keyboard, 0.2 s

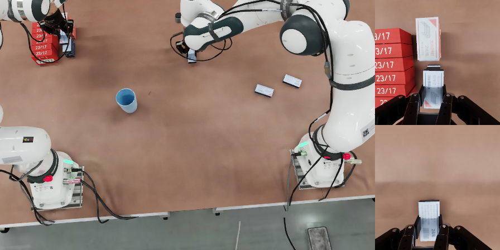R 6 1150 755, -2 100 -3, 99 2 12, 35. L -555 1083 810, -3 100 -1, 99 3 10, 35. Camera 1184, -1 94 34, 100 1 0

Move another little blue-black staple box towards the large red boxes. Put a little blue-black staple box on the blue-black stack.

R> a1 f4 x35 L> a1 f6 x34
